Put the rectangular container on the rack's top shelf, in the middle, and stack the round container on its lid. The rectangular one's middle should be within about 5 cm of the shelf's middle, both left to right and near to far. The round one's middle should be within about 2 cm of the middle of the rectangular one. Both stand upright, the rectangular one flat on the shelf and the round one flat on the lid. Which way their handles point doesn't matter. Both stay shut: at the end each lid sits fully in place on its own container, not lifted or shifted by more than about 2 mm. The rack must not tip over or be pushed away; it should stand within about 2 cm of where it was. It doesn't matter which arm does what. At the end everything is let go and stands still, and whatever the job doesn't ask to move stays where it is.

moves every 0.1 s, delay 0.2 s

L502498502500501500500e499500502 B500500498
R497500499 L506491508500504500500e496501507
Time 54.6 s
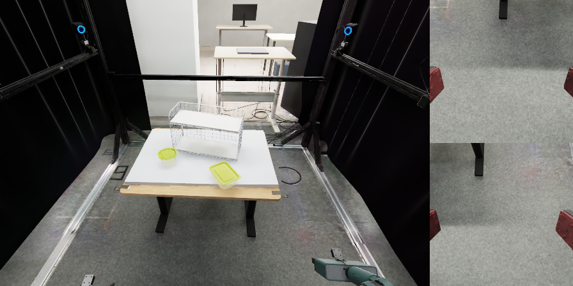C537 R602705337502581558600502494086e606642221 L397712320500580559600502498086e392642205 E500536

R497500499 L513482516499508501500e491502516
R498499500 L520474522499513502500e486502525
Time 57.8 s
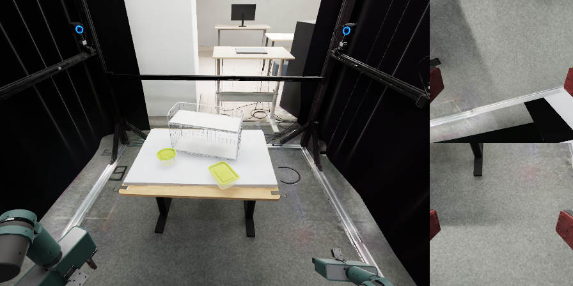C537 R603705337502581558600502494086e606642222 L411658302498600500466499406086e356616267 E500536

B517507482
B517507482
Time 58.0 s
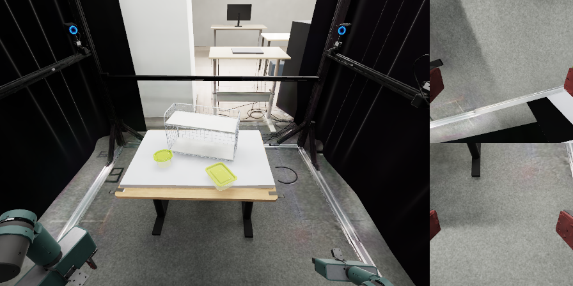C535 R598699343502581558600502494086e601637227 L406652308498600500466499406086e351610272 E500536

B517507482
B517508482
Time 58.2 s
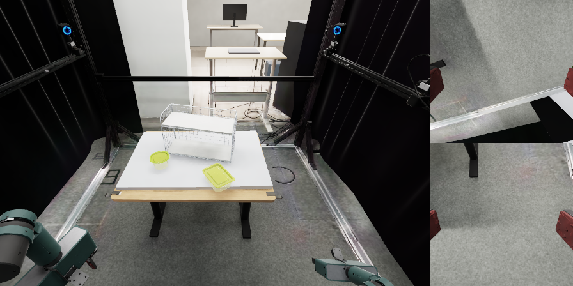C536 R609701339503581558600502493086e611638223 L417654306498600500465499406086e361612271 E500536

B517508482
B517508482
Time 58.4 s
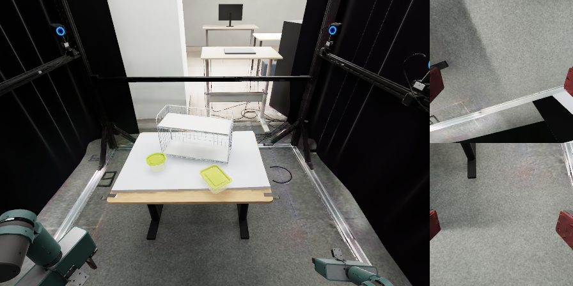C536 R603702337502581558600502494086e606640222 L411655303498600500466499406086e356614267 E500536

B517508482
B517507482
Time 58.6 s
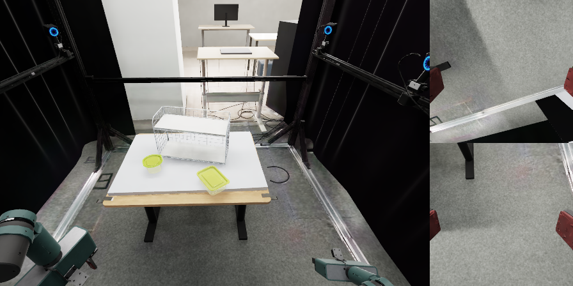C536 R603700338502581558600502493086e605638223 L411653305498600500465499406086e356612270 E500536

B517507482
B517507482
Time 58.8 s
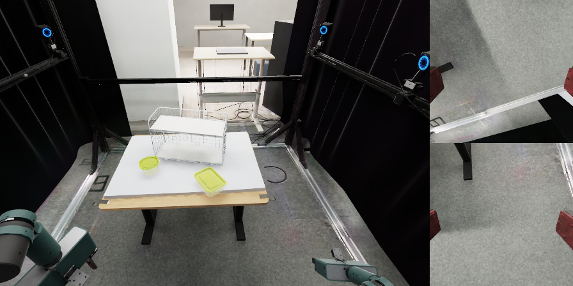C536 R604701336502581558600502493086e606639221 L412654303498600500465499406086e357613267 E500536

B517507482
B517508482
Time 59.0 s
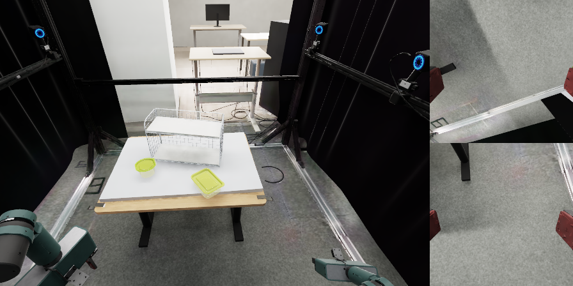C536 R605701339502581558600502494086e608639224 L413654304498600500466499406086e358612268 E500536

B517508482
B517508482
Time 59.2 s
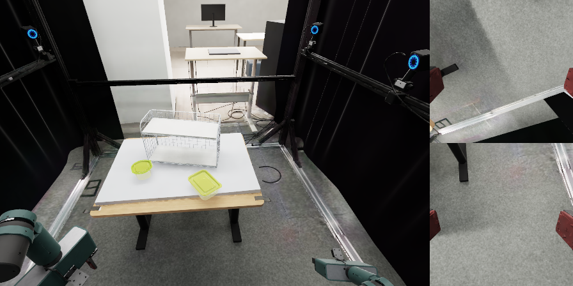C537 R605704335502581558600502494086e609642219 L413657299498600500466499406086e358615263 E500536

B517507482
B517507482
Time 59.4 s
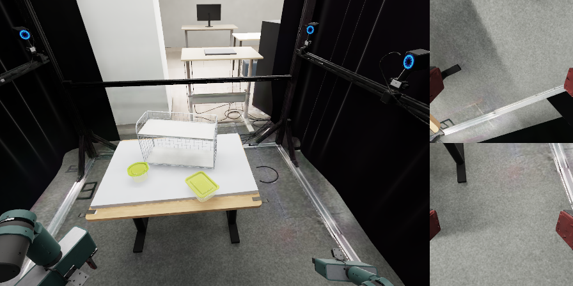C536 R601704334502581558600502493086e603642219 L409657300498600500465499406086e353616265 E500536

B517507482
B517508482
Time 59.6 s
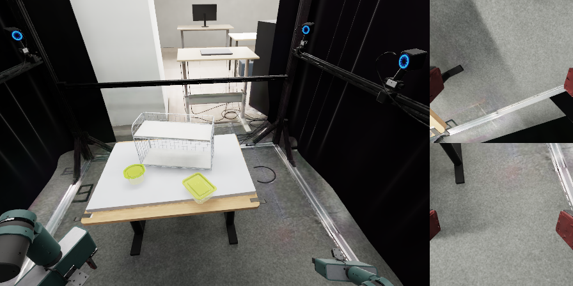C536 R601704334502581558600502493086e603642219 L409657300498600500465499406086e354616265 E500536

B517508482
B517508482
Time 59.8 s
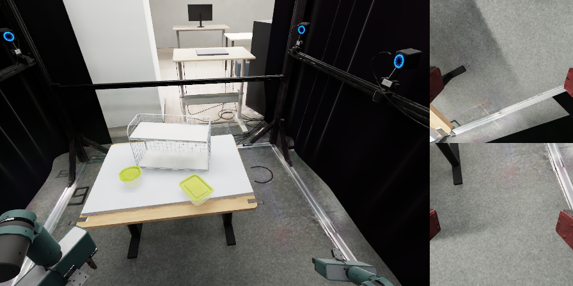C536 R606704342502581558600502494086e609642227 L414657308498600500465499406086e359615272 E500536

B517507482
B517507482
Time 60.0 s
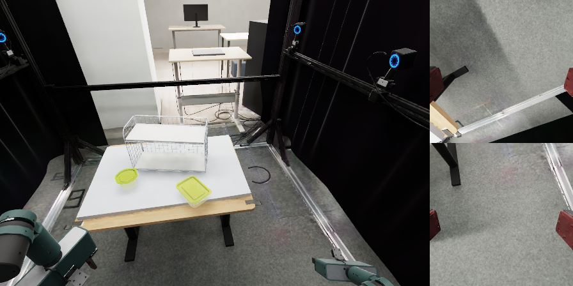C536 R602701335502581558600502494086e604639219 L410654300498600500465499406086e354612264 E500536

B517507482
B517507482
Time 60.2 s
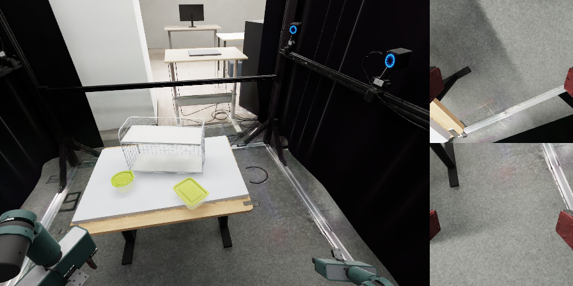C537 R605701338502581558600502494086e608639223 L413654303498600500466499406086e358613267 E500536

B517508482
B517508482
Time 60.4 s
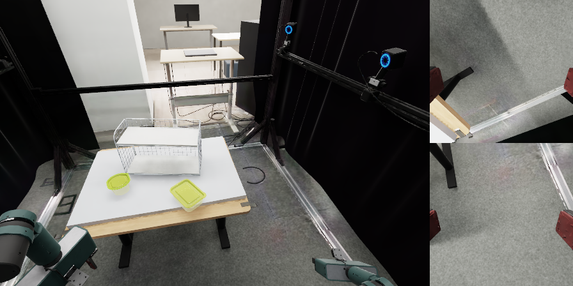C536 R605700339502581558600502494086e608638223 L413653303498600500466499406086e358611267 E500536

B517508482
B517507482
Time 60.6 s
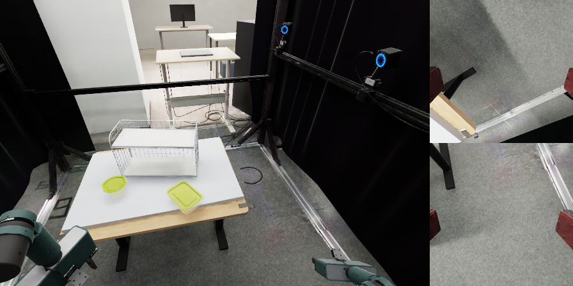C537 R602702337502581558600502493086e604640221 L410655303498600500465499406086e354613267 E500536

B516507482
B516507482
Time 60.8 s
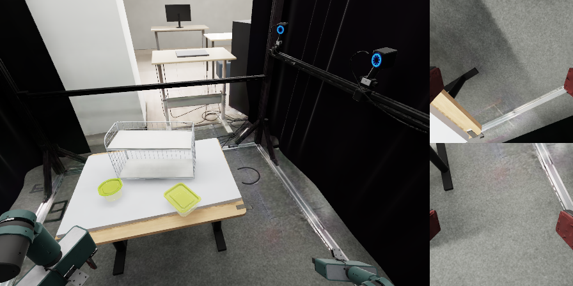C536 R601700333502581558600502494086e604638218 L409653299498600500465499406086e354611263 E500536

B516508482
B517508482
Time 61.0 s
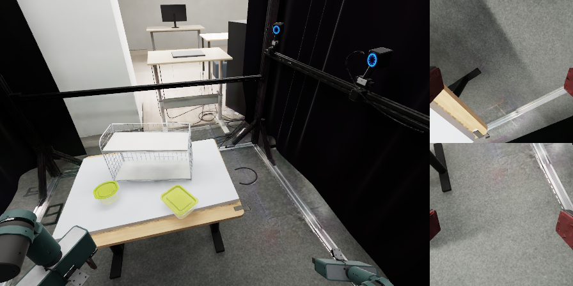C537 R603701336502581558600502494086e606639220 L411654301498600500466499406086e356613265 E500536

B517508482
B517507482
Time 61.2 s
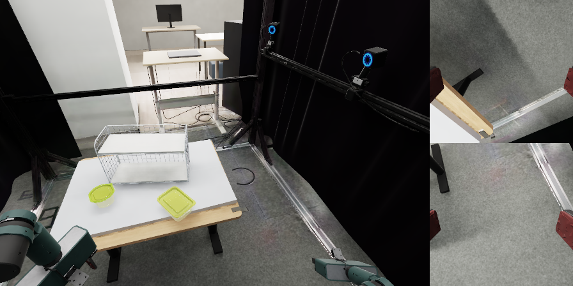C537 R603701336502581558600502493086e606639220 L411654302498600500465499406086e356613266 E500536

B517507482
B517507482
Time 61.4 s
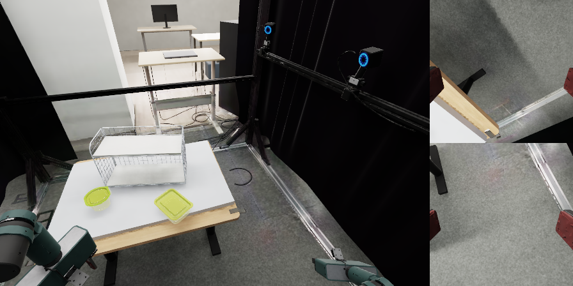C537 R603703338502581558600502494086e606640222 L411655303498600500465499406086e356614267 E500536

B517507482
B517507482
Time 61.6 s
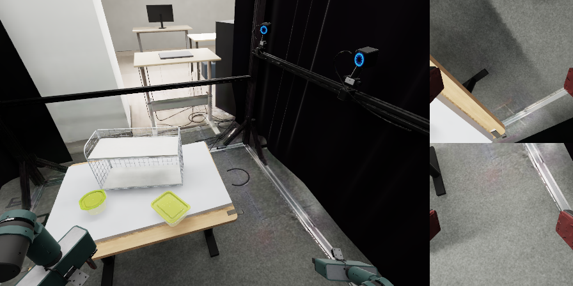C537 R601703336503581558600502492086e603640221 L409655304498600500464499407086e353614269 E500536

B517508482
B517508482
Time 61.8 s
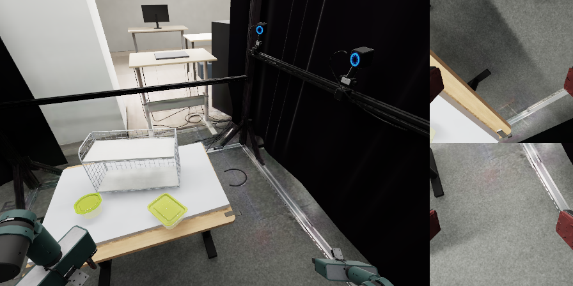C537 R607702335502581558600502493086e610639220 L415654301498600500465499406086e360613266 E500536

B516508482
B516507482
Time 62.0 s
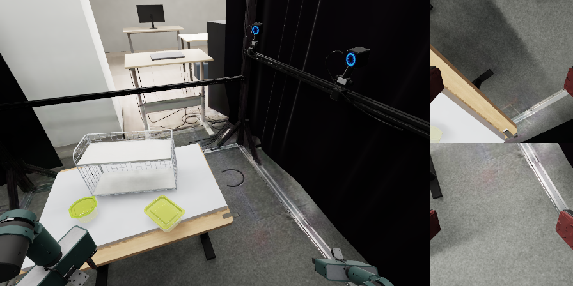C537 R604704333502581558600502493086e606641217 L411656299498600500465499406086e356615263 E500536

B516507482
B517507482
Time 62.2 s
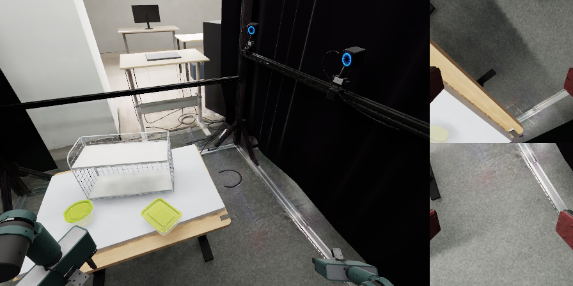C537 R607707340502581558600502494086e611645224 L415660304498600500466499406086e361619268 E500536

B517507482
B517507482
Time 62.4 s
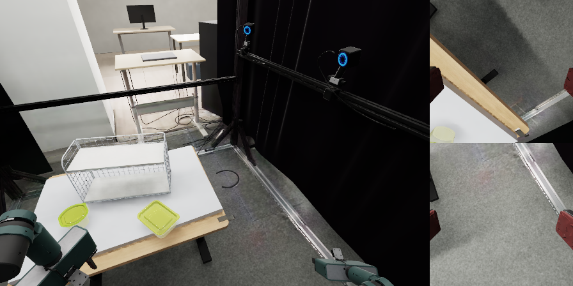C537 R607707340501581558600502495086e611645224 L415660303498600500467499406086e360619267 E500536

B517507482
B517506482
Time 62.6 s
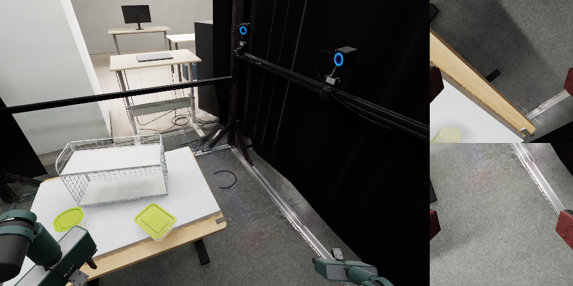C537 R603703335503581558600502492086e604641219 L411656303498600500464499407086e355614268 E500536

B517506482
B518506482
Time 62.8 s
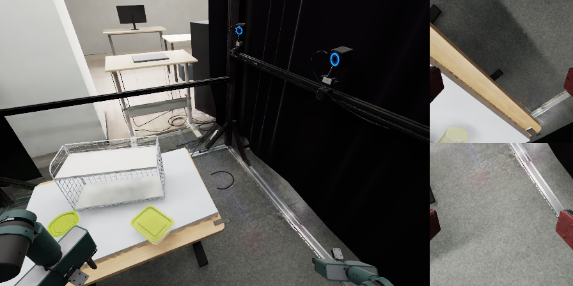C537 R606703337502581558600502494086e610641221 L415656302498600500466499406086e360614266 E500536

B518506482
B518505482
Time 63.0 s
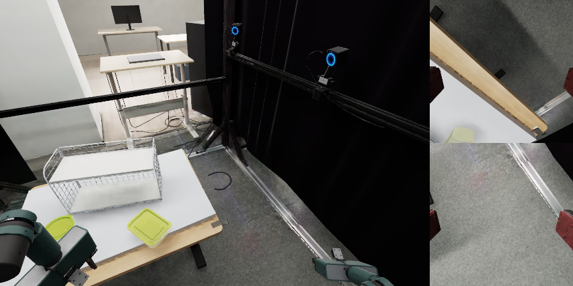C537 R605703334502581558600502494086e608641218 L413656299498600500465499406086e358615263 E500536

B518505482
B517505482
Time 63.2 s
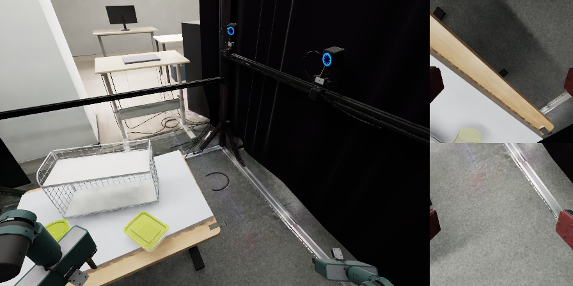C536 R605700338503581558600502493086e607638223 L413653306498600500465499406086e357612270 E500536

B517506482
B517506482
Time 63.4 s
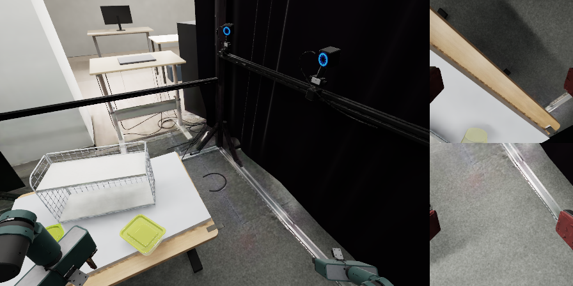C536 R605700338503581558600502493086e607638223 L413653306498600500465499406086e357612270 E500536

B518506482
B518505482
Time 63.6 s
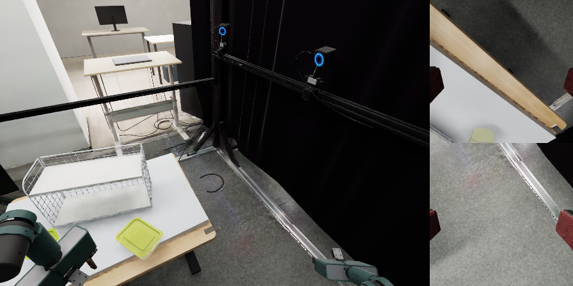C536 R604702341502581558600502494086e607639226 L412654307498600500466499406086e357613271 E500536

B518505481
B518505482
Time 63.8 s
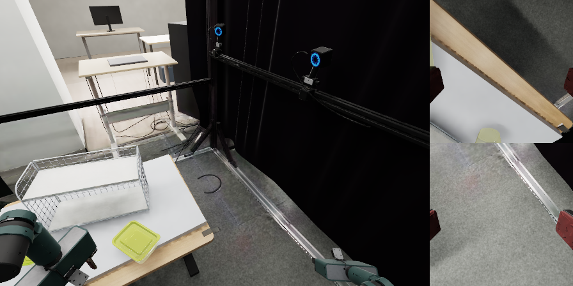C537 R599704338502581558600502493086e601641222 L406656304498600500465499406086e351615269 E500536

B518506482
B518506482
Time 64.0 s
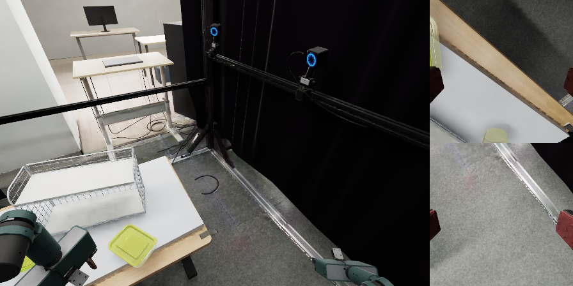C537 R602701339502581558600502494086e606639224 L411654303498600500466499406086e356613267 E500536

B517506482
B517505482
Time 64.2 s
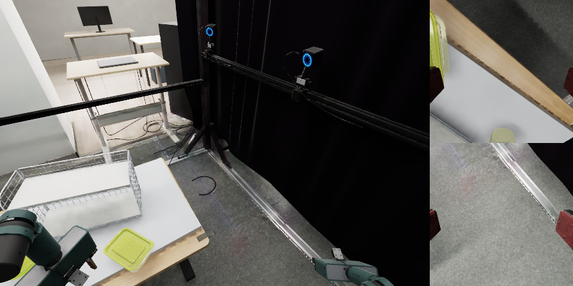C536 R604701338503581558600502493086e606639222 L412654305498600500464499407086e356613270 E500536

B517505482
B518505482
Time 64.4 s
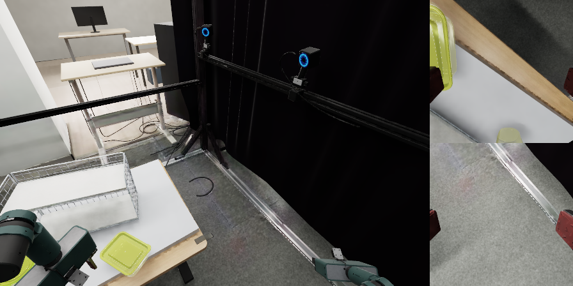C537 R602702335503581558600502492086e603640219 L409655303498600500464499407086e354614268 E500536

B518506482
B518506482
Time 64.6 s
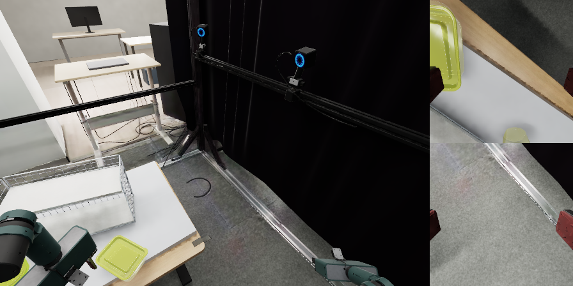C536 R602700336502581558600502494086e605638221 L410653302498600500466499406086e355611266 E500536

B518506482
B518506482
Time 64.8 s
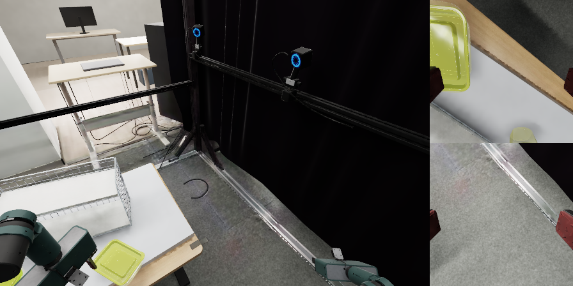C536 R602700336502581558600502494086e605638221 L410653302498600500466499406086e355611266 E500536

B518506482
B518505482
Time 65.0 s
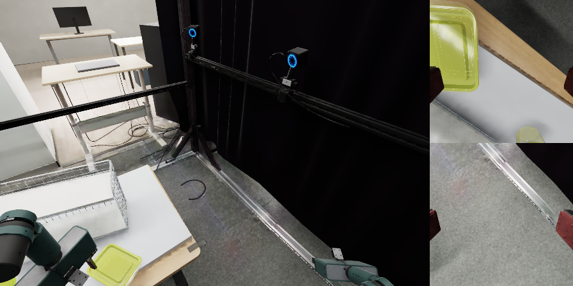C536 R604700337502581558600502494086e607638221 L412653302498600500466499406086e357612266 E500536

B518505482
B513504487
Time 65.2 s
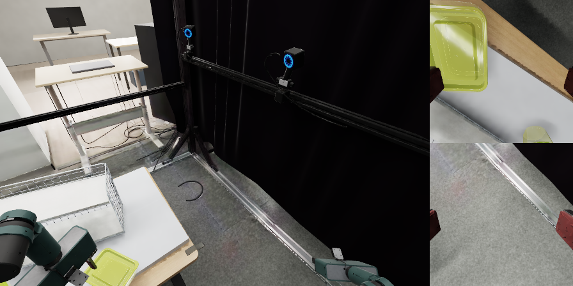C537 R603705337502581558600502493086e605642221 L411658303498600500465499406086e356616268 E500536

B508502492
hold
